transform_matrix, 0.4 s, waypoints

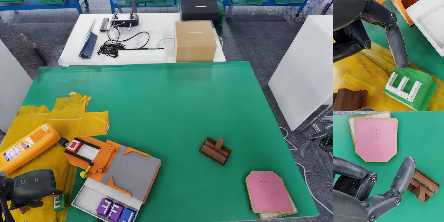R 291 -343 354, -47 53 -70, 88 31 -35, 62, tips 90 120 71, 58 148 148, 33 95 74, 11 104 76, -11 113 68. L 293 349 51, -13 -4 -99, -24 97 -1, 45, tips 52 -122 98, 3 -143 151, -10 -96 73, -31 -98 75, -50 -97 68. Camera 153 -23 734, 59 -2 -81, -2 -100 1
right matrix: -0.031 0.882 -0.470 0.291 0.787 0.312 0.533 -0.343 0.617 -0.354 -0.703 0.354; gripper: 0.062; thumb: 0.090 0.120 0.071; index: 0.058 0.148 0.148; middle: 0.033 0.095 0.074; ring: 0.011 0.104 0.076; little: -0.011 0.113 0.068
left matrix: -0.962 -0.239 -0.128 0.293 -0.236 0.971 -0.042 0.349 0.134 -0.010 -0.991 0.051; gripper: 0.045; thumb: 0.052 -0.122 0.098; index: 0.003 -0.143 0.151; middle: -0.010 -0.096 0.073; ring: -0.031 -0.098 0.075; little: -0.050 -0.097 0.068

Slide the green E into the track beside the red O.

right matrix: -0.031 0.882 -0.469 0.291 0.787 0.311 0.533 -0.343 0.616 -0.353 -0.704 0.354; gripper: 0.061; thumb: 0.091 0.120 0.071; index: 0.058 0.149 0.148
left matrix: -0.960 -0.248 -0.127 0.300 -0.245 0.969 -0.042 0.334 0.133 -0.010 -0.991 0.023; gripper: 0.050; thumb: 0.051 -0.123 0.097
